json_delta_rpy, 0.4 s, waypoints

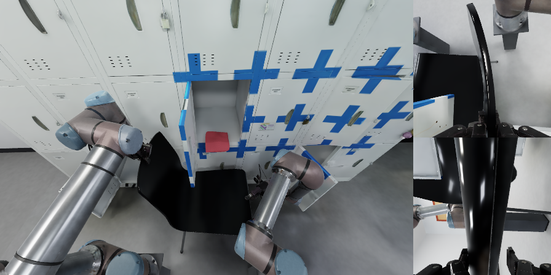R 343 -233 -10, -50 86 2, 1 3 -100, 51. L 361 259 395, -10 -24 -96, 3 97 -24, 11. Camera -51 -15 982, 68 1 -73, -1 -100 -2

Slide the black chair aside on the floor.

{"right": {"position": {"x": -0.1, "y": -2.1, "z": -5.5}, "rotation": {"roll": 0.0, "pitch": 0.3, "yaw": 0.0}, "grip": 0.13}, "left": {"position": {"x": -1.3, "y": -0.8, "z": -3.6}, "rotation": {"roll": -0.3, "pitch": -0.6, "yaw": 0.0}, "grip": 0.00}}
